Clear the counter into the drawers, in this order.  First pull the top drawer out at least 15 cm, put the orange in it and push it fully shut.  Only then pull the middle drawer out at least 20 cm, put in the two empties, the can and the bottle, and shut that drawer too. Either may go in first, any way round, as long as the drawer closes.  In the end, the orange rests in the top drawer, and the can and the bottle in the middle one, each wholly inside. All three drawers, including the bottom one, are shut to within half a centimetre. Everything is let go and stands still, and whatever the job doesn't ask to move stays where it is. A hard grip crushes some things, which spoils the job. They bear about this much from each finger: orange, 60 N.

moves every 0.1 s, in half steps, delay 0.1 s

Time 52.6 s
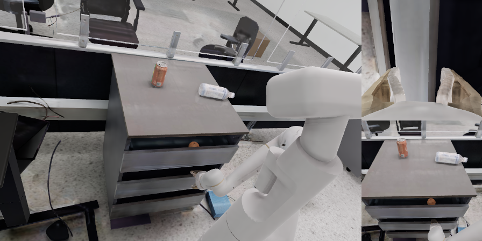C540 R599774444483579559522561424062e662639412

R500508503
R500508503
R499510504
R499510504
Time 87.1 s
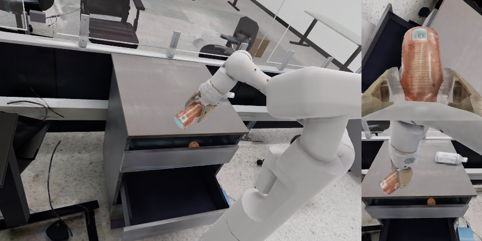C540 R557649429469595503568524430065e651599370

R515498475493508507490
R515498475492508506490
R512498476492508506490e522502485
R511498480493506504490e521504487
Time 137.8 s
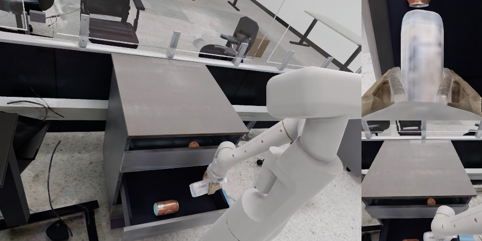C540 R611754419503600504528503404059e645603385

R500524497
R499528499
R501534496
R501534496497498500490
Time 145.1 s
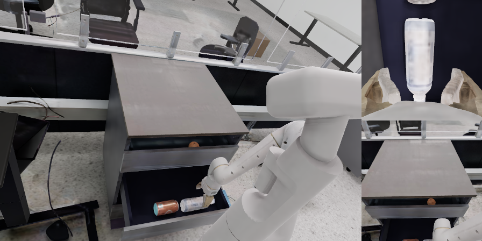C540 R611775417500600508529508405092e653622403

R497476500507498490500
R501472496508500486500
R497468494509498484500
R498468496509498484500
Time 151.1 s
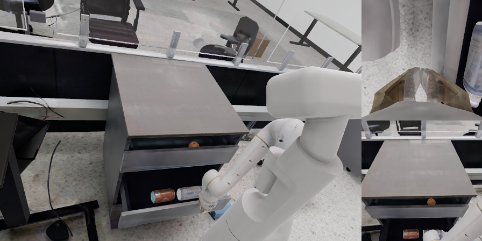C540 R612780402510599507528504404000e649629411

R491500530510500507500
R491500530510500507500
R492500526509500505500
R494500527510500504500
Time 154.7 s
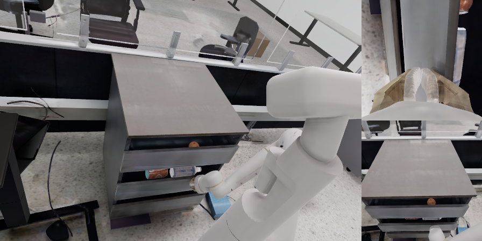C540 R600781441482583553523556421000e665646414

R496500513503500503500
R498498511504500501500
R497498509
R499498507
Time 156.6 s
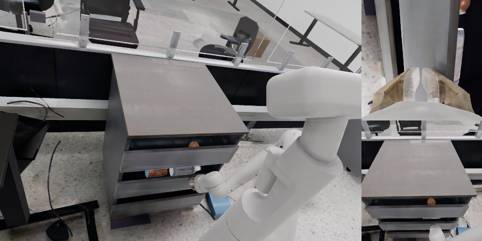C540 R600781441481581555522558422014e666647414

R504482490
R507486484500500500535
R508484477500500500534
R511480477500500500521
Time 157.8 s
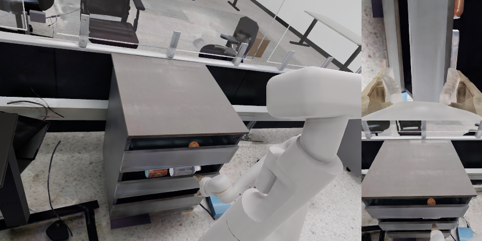C540 R602770430480581556522559422083e669636402

R512480476
R510480474
R508488483
R509488484499500499517
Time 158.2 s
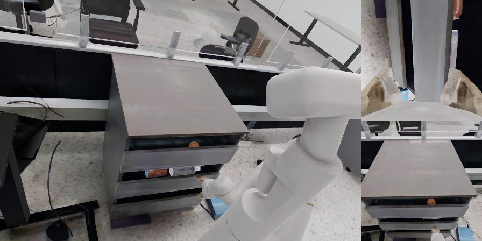C540 R604767427480580556522559422083e670632396

R509486478497500500517
R512480476500500500510
R511488483
R507496493
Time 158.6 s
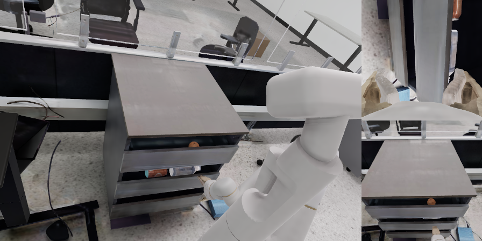C540 R605764423480581556522559422100e670629392

R504502496
R504502496
R503502494
R503502494
R504502496
R504502496
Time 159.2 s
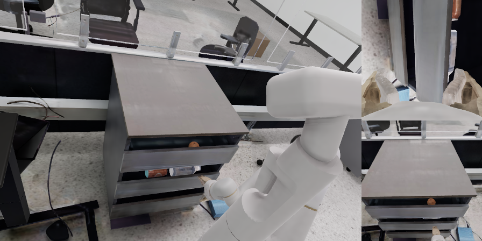C540 R605764423480581556522559422100e670628391

R504502496
R504502496
R504502496
R504502496
R503502497
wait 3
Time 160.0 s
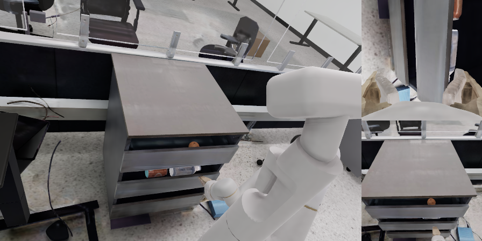C540 R605764423480581556522559422100e670628391

hold
hold
hold
hold
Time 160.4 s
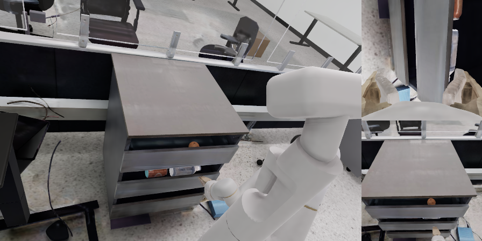C540 R605764423480581556522559422100e670628391

hold
hold
hold
hold
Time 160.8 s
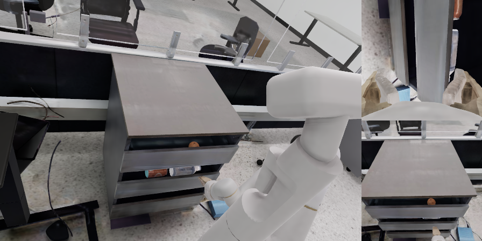C540 R605764423481581556522559422100e670628391

hold
hold
hold
hold
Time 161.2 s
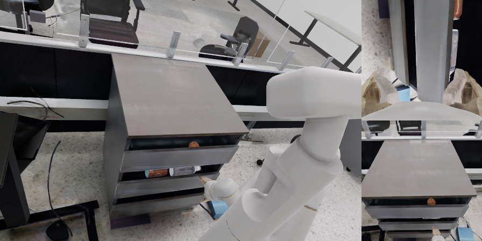C540 R605764423481581556522559422100e670628391

done
